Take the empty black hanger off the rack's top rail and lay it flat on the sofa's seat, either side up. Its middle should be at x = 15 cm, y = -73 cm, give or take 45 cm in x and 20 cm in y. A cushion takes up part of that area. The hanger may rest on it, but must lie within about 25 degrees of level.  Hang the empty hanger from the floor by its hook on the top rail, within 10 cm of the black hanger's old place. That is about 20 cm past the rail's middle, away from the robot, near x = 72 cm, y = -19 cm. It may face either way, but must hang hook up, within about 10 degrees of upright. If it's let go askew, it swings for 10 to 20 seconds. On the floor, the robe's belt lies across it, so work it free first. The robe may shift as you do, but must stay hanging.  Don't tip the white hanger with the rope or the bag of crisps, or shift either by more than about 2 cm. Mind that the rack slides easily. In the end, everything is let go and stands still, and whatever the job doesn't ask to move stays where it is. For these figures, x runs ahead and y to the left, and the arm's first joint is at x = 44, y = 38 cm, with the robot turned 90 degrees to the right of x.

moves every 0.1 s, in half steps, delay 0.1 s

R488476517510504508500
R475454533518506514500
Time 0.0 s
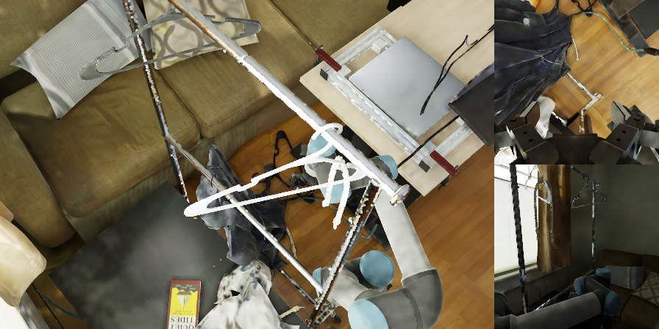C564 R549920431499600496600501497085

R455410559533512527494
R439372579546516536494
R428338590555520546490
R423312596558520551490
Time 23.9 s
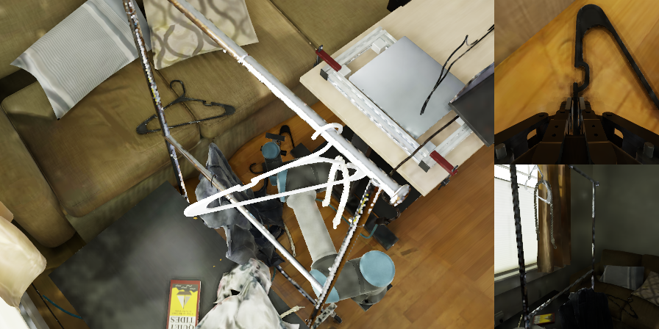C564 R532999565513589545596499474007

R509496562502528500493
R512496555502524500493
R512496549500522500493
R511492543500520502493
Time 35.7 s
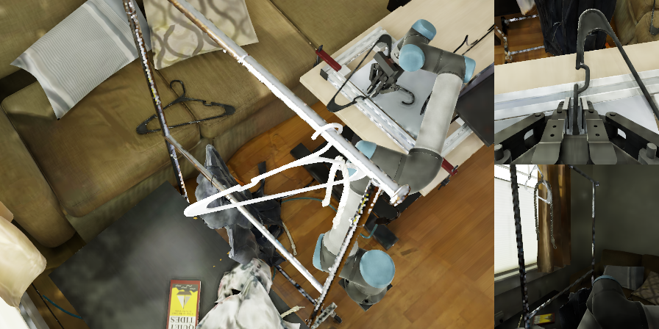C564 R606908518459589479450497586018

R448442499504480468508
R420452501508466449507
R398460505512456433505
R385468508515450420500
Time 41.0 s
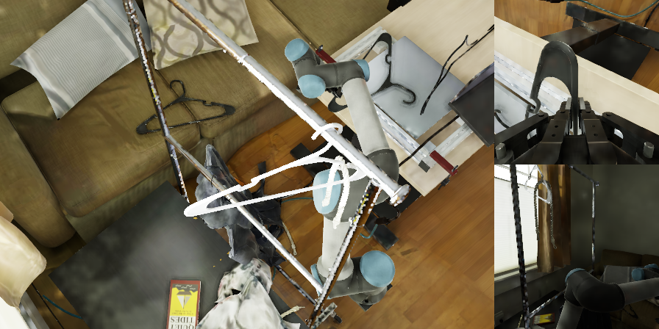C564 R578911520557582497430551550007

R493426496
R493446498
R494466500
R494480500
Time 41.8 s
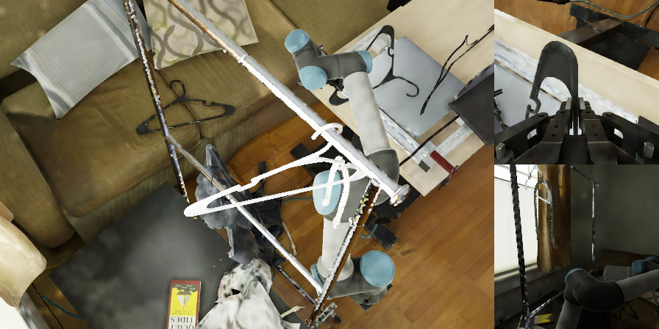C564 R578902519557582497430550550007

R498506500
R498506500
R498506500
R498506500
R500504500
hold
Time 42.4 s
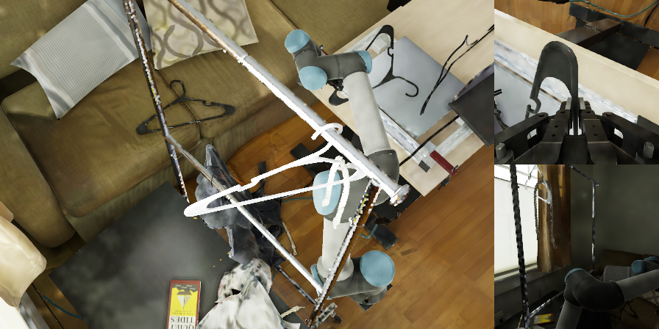C564 R578902520557582497430550551007

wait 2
R493488504507488494493
R484474510514476490493
R469448516528456481493
R457422519540440471493
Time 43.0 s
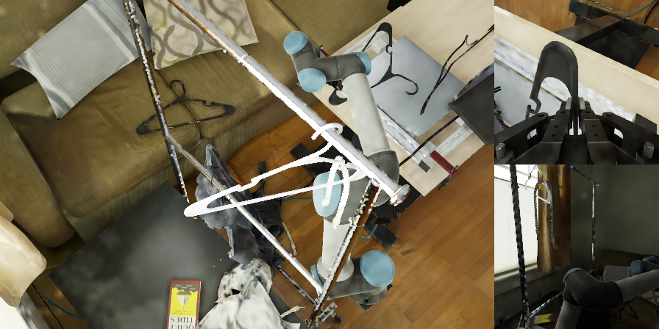C564 R576900520559581504428550548007

R448400515548430463493
R443384510553424456493
R440380509553424458493
R439382511552424460493
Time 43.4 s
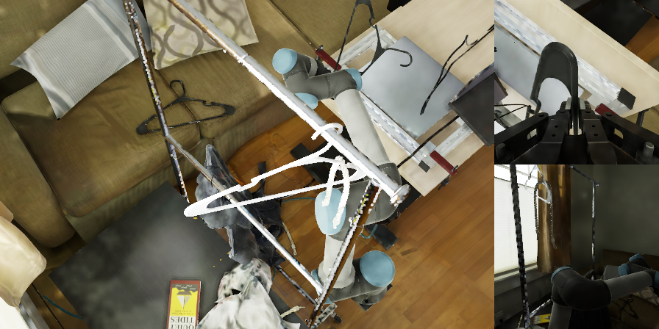C564 R570889523563568538423552536007

R438382507553426464493
R439380505551426465493
R442370492555426464493
R443360479558424461493
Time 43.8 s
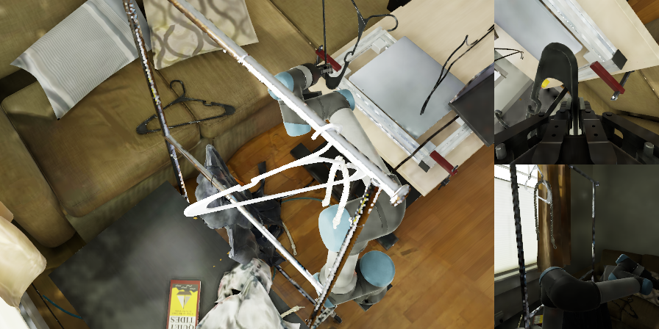C564 R562875525554547570421557523007

R441344463563424455493
R440330451570424450493
R436316436575426444493
R435308423578428441493
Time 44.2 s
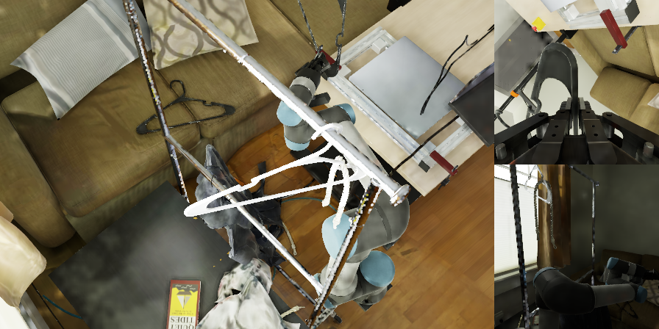C564 R555856521533518593426566514007

R429302415580428439493
R424302410580430439493
R413298417578428439493
R404296423576426442493
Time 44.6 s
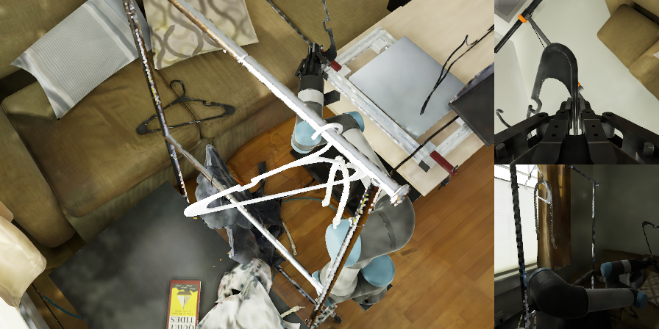C564 R546832512502481598439577516007

R393302418572426443493
R384308407568426442493
R372322394564432443493
R364334384560436442493
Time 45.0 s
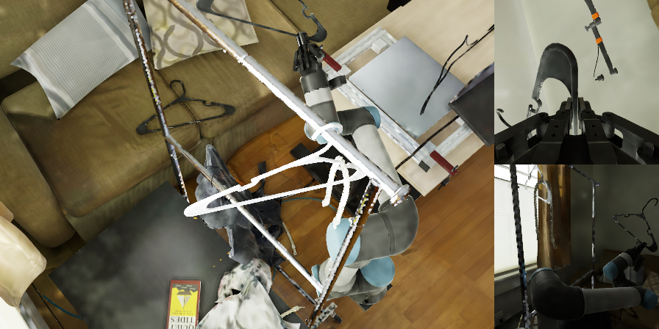C564 R532808502465458584452585523007

R356346379553444450493
R352354378548450455493
R347360384540456463493
R340364389535460467493
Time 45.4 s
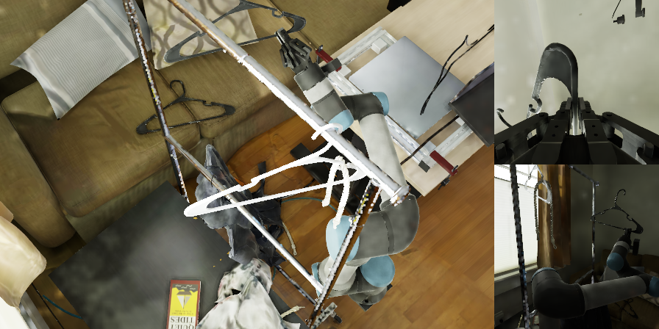C564 R515790488438452562464587532007

R339372392529464474493
R339378394525468477493
R348396394518476483493
R353410392514482488493
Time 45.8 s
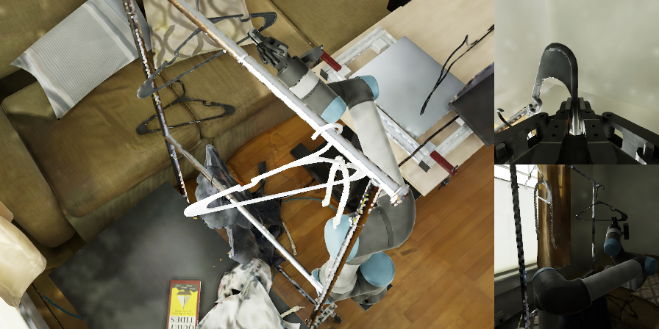C564 R495774474425452546468587538007

R360426393508488492493
R364438392505494495493
R374434402
R385428409
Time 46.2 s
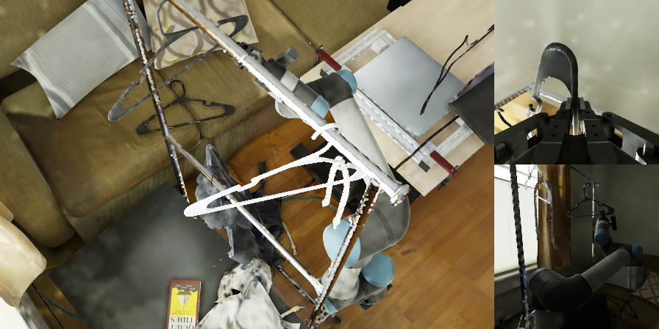C564 R479765461422453541469587539007

R411412432
R434398451
R457388469
R475382484
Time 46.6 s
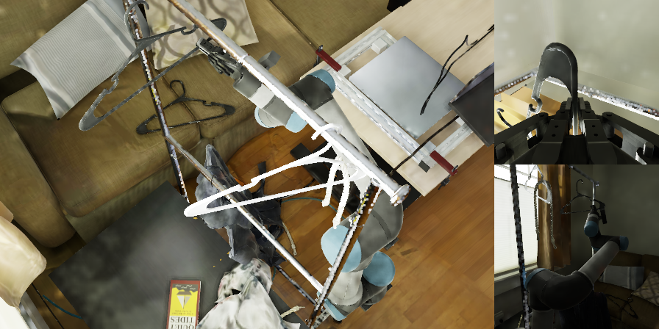C564 R469754452421454541469587539007

R486390493
R491400498
R494430501
R495456503
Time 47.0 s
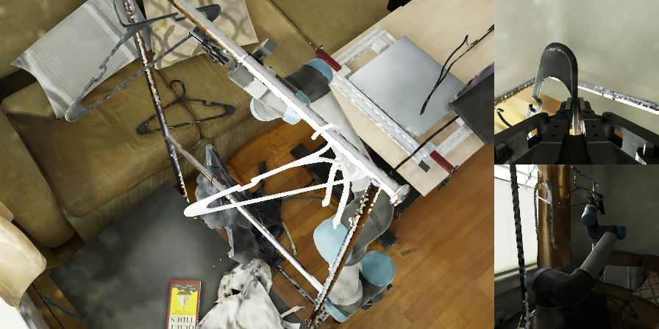C564 R467741451421454541469587539007

R497478503
R497490505
R497498505
R495500505
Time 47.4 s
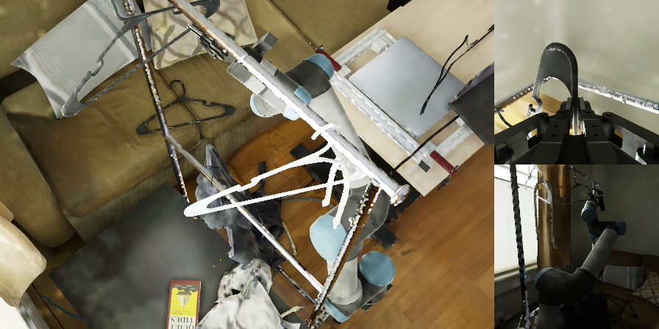C564 R467738451421454541469587539007

R495502505
R495502505
R496502507
R498502507
R498502507
R498502507
R498502507
R498502507
R497502505
R497502505
R499502504
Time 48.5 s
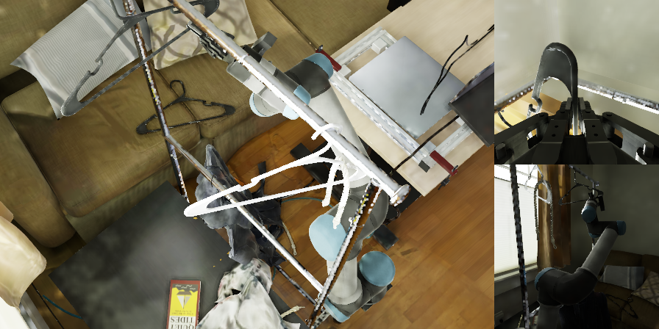C564 R467738451421454541469587539007

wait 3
R516500515
R534500529
R552500543
R565500552
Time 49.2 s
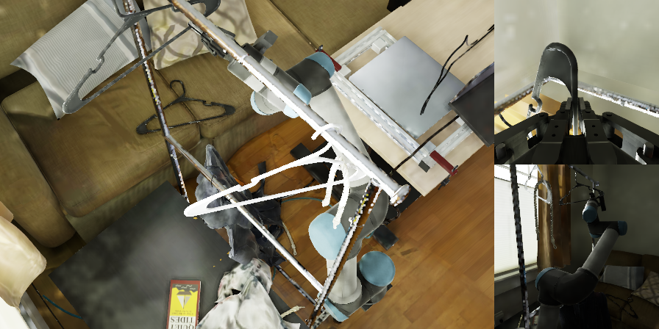C564 R469738454421454541470587539007

R571502554
R574506556
R558522541
R542540527
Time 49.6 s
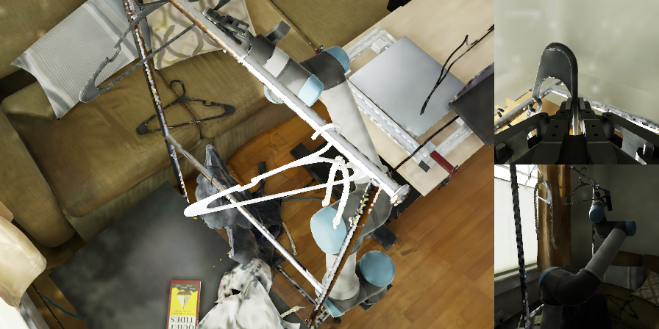C564 R477739461421454541470587539007

R526548512
R515552502
R508548498
R505544497
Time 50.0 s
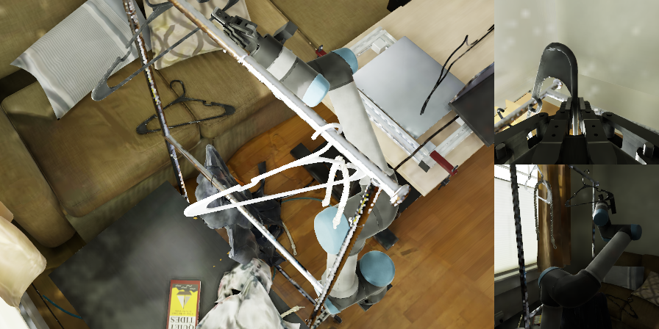C564 R479744463421454541470587539007

R503530495
R503520495
R502510493
R502504493
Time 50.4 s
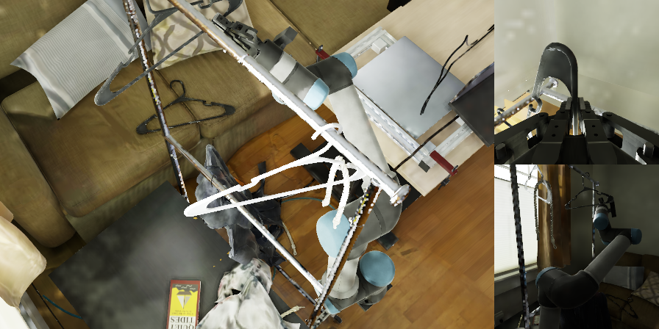C564 R480748463421454541470587539007

R502500493
R502500493
R502498493
R503498495
R503498495
R503498495
R503498495
R502498493
R502498493
R501498496
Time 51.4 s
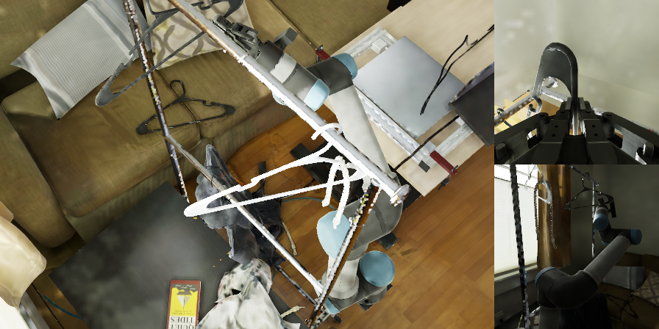C564 R480748463421454541470587539007

hold
hold
hold
R500500498500498500523
R500500498500498500523
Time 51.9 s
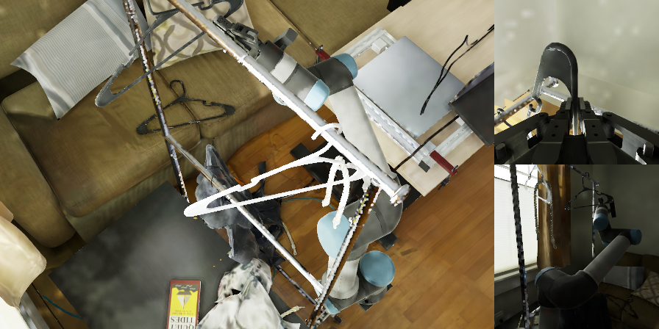C564 R480748463421454541469587539007

R500500498500498500523
R500500498500500500523
R500500500500500500516
hold
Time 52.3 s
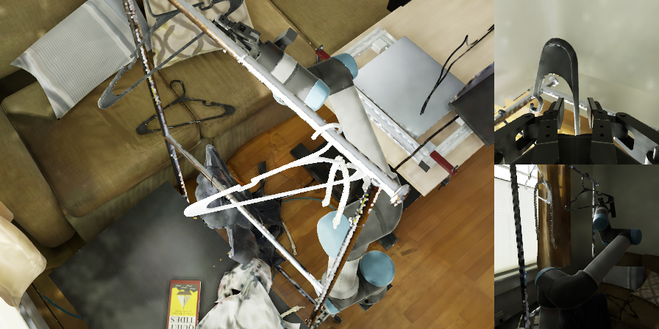C564 R480748462421454540469587539030

hold
hold
hold
hold
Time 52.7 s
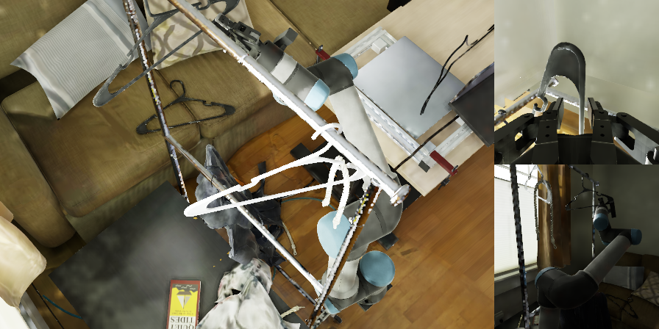C564 R480748462421454540469587539030

hold
hold
R516508492
R531516484
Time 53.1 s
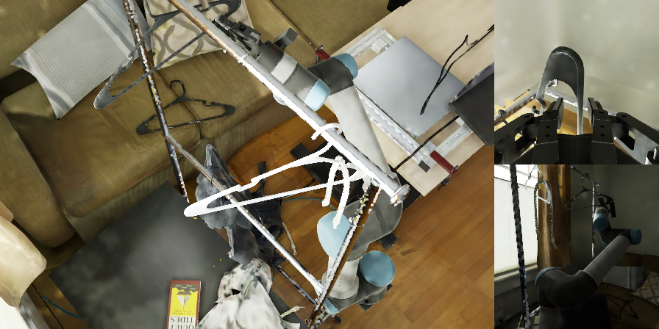C564 R480749462421454540469587539030

R548528480
R558536475
R569550487500500500505
R576562498500500500505
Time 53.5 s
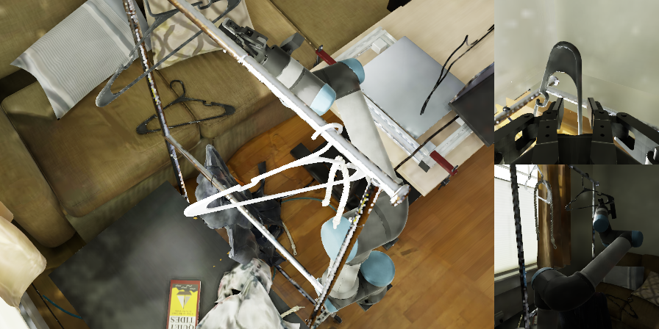C564 R486752460421454541469587539030

R585578518500500500512
R591592535500500500512
R592596545500500500515
R591598551500500500513
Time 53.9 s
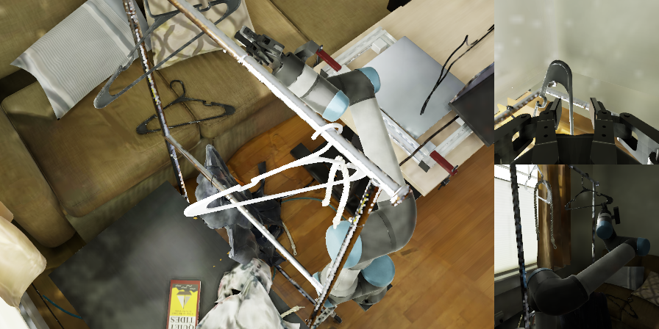C564 R496761463421453541469587539040

R580586546500500500511
R567572539500500500509
R546550526500500500505
R529532516
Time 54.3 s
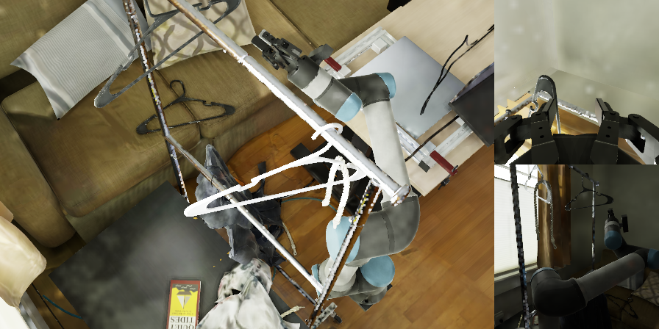C564 R505770468421453541469586540050

R515518509
R507510504
R502506501
R500504500
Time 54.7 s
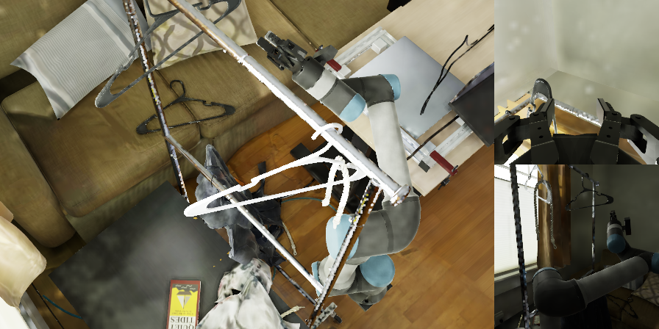C564 R507772469422453541469586540051

R500504500
hold
hold
hold
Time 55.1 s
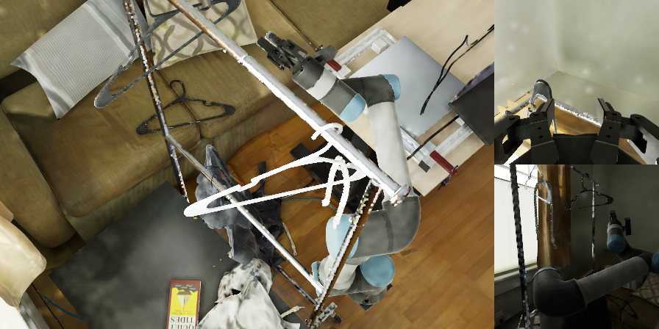C564 R507773469422453541469586540051

hold
hold
hold
hold
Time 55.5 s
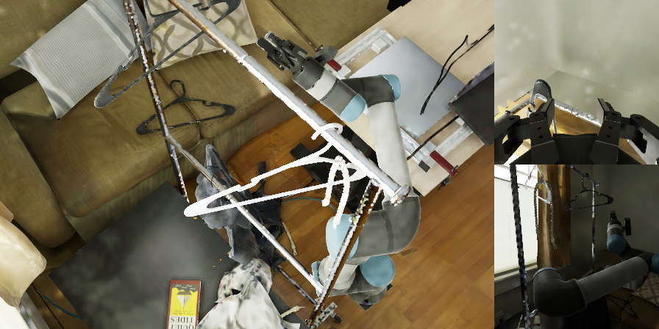C564 R507773469421453541469586540051

hold
hold
hold
hold
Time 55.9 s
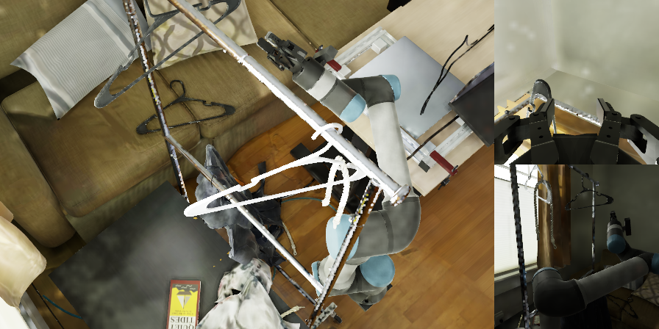C564 R507773469421453541469586539051

done
